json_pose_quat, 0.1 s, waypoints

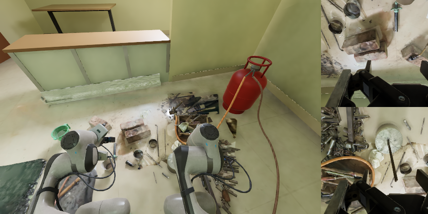R 254 -252 398, 26 2 -96, -18 98 -3, 87. L 356 258 393, 49 -1 -87, -1 100 -1, 88. Camera -85 -66 1115, 70 -4 -71, -7 -100 -1
{"right": {"position": [0.254, -0.252, 0.398], "rotation": [0.133, -0.094, 0.987, -0.003], "gripper": 0.087}, "left": {"position": [0.356, 0.258, 0.393], "rotation": [0.254, -0.004, 0.967, -0.005], "gripper": 0.088}}

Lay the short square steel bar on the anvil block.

{"right": {"position": [0.218, -0.229, 0.366], "rotation": [0.109, -0.140, 0.984, -0.026], "gripper": 0.066}}
